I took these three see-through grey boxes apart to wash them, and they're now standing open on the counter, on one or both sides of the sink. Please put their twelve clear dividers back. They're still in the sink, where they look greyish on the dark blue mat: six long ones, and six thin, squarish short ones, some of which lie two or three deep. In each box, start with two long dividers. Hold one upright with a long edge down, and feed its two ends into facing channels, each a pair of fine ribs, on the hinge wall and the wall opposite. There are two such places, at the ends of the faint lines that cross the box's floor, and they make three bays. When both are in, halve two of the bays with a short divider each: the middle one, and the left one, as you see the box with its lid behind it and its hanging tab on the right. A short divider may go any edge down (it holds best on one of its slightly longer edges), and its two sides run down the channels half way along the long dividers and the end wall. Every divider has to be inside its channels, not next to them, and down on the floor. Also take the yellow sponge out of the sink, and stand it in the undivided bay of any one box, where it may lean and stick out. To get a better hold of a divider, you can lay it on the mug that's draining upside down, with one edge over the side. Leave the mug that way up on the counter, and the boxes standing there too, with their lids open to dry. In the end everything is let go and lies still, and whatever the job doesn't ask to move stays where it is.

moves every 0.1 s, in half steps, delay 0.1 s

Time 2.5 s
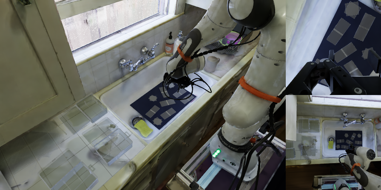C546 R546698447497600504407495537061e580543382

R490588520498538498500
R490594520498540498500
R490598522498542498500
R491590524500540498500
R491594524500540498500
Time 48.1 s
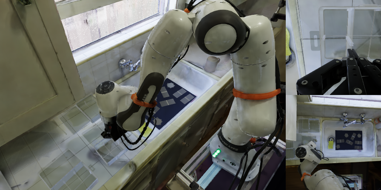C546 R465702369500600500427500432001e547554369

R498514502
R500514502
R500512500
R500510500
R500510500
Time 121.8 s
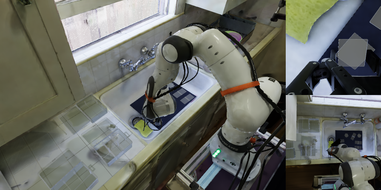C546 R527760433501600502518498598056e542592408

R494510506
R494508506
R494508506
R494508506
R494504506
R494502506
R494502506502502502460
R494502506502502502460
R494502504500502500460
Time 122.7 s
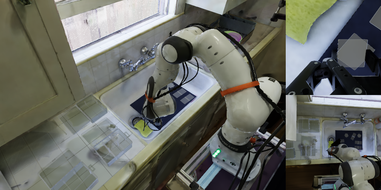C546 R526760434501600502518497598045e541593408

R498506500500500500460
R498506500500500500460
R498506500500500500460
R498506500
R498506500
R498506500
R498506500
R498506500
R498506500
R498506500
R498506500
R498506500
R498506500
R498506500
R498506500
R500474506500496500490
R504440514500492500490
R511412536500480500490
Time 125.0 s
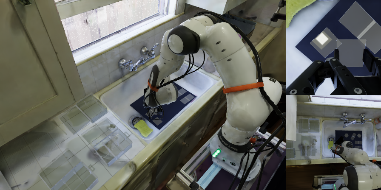C546 R529744450500600504494496600045e549579407

R552376573494444498490
R548378573496444498490
R544380571496444498490
R540382575496442500490
R538384577496442500490
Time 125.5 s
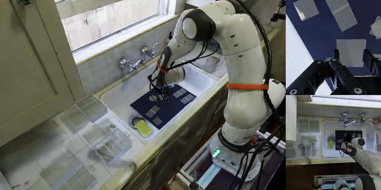C546 R537727466500600503463497593045e561568407

R538386581496442500490
R540390579496442498490
R538394575494442500490
R542402569494442500490
R546408567496442500490
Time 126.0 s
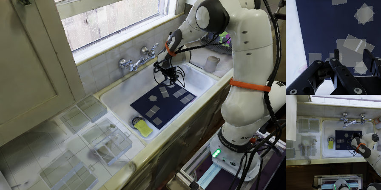C546 R546708485499600502431498572045e573560406

R557414563496442500490
R563420559496442500490
R565428551496444500490
R565434543496446500490
R549446529496456500490
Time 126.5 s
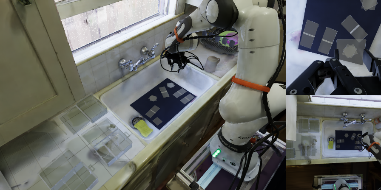C546 R560696499499600502411499545045e581558407

R549452525496458500490
R553454523496456500490
R550458519498460500490
R560458519498460500490
R566460517498460500490
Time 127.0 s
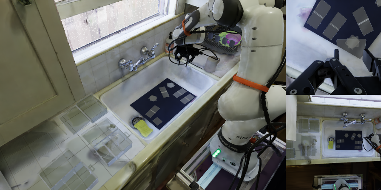C546 R571691505499600501403499524045e587558408

R562462513496462500490
R568464514496460500490
R572466514498458500490
R568468514498460500490
R572470514498460500490
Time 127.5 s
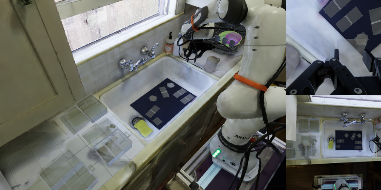C546 R588687510500600501400500499045e593558409

R574472514496458500490
R570474516496460500490
R572476518498460500490
R574478522498458500490
R570482522498460500490
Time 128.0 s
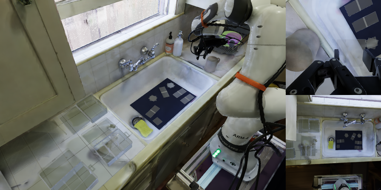C546 R604683513500600501403501476045e599558409

R564486521498462500490
R556490521498466502490
R544492519498470502490
R534494517498476502490
R518494514498482502490
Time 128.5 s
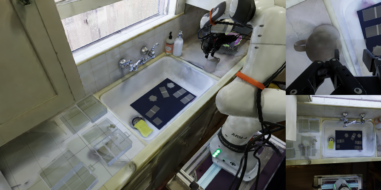C546 R617682516501600501409501459045e604560411

R508500512498486500490
R500504510498490500490
R498508508498492500490
R498508508498494502490
R500508510498494502490
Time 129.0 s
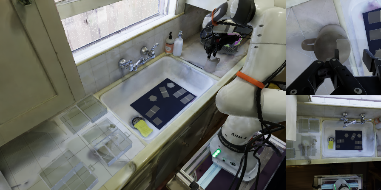C546 R621684517501600501411501454045e606562413

R502508510498494502490
R500506510
R494500508
R490496506
R488492504
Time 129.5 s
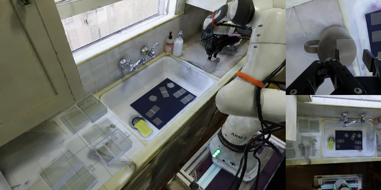C546 R623687518501600500412501453045e606564414

R486490504
R488490504
R488492502
R492494500
R496498498
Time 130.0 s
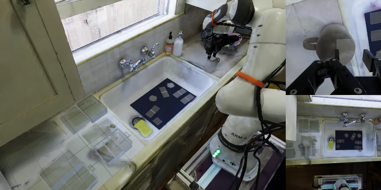C546 R621686519500600500412500452045e606564414

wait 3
R500506498
R500512500
R502518500
R502516500
R502520502
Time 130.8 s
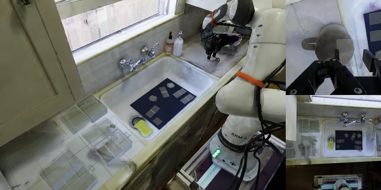C546 R621687518500600499412499452045e606565415

R502520504
R502516506
R502512506
R504508508
R504506510
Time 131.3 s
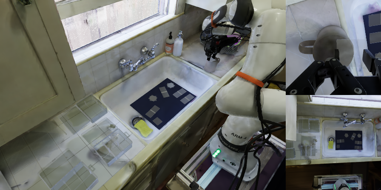C546 R621689518500600498412499452045e607565415

R504506510
R504506510
R504506510
R502504506
R502502504
hold
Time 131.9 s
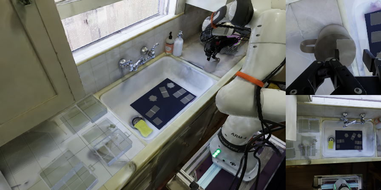C546 R621690519500600499412500452045e607566416

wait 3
R498502500
R498504500
R498504498
hold
R500502500500500498516
R500502500500500498516
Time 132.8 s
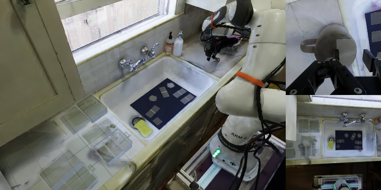C546 R621690519500600500412500452045e607566416

R500502500500500500516
R500502500500500500509
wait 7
R498482498
R496464498
R486446492
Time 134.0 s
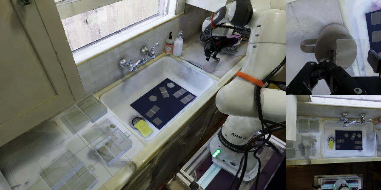C546 R622690520500600500412500452061e606565415

R476432481500500498500
R465436471504500488500
R457448461506502480500
R455468451513504466500
R455484447519504456500
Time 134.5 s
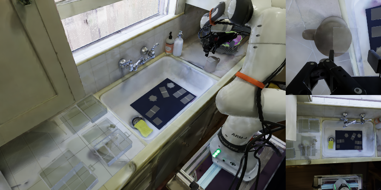C546 R617681521507600505413508451061e601561412

R455492445523504453500
R455494443525504451500
R459494445527504453500
R465494449529504453500
R471496453529504455480
